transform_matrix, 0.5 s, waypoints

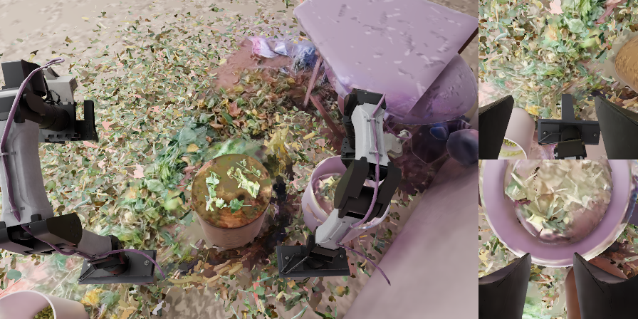R 262 -436 463, -21 -45 -87, -92 38 2, 44. L 274 360 602, 50 2 -87, 2 -100 -1, 87. Camera -162 -48 1218, 50 -3 -86, -3 -100 2
right matrix: -0.322 -0.923 -0.211 0.262 -0.804 0.384 -0.454 -0.436 0.500 0.024 -0.866 0.463; gripper: 0.044
left matrix: 0.868 0.024 0.495 0.274 0.017 -1.000 0.017 0.360 0.496 -0.006 -0.869 0.602; gripper: 0.087

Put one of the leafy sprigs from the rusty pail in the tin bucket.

right matrix: 0.370 -0.929 0.021 0.332 -0.879 -0.358 -0.316 -0.257 0.301 0.099 -0.948 0.445; gripper: 0.043
left matrix: 0.868 0.023 0.496 0.274 0.017 -1.000 0.017 0.360 0.497 -0.006 -0.868 0.602
